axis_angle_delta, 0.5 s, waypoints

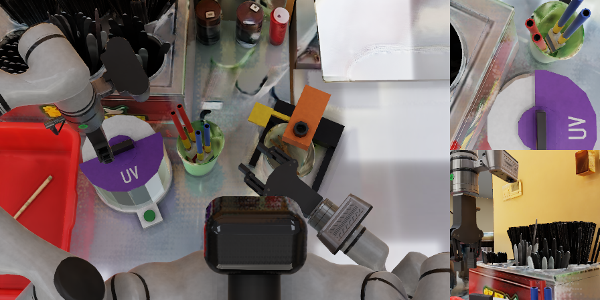R 268 -18 210, 66 75 -1, 75 -66 -3, 45. L 280 245 249, 0 1 -100, -92 -39 0, 29. Camera -62 38 1220, 33 0 -95, -1 -100 0

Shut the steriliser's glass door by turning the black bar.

done
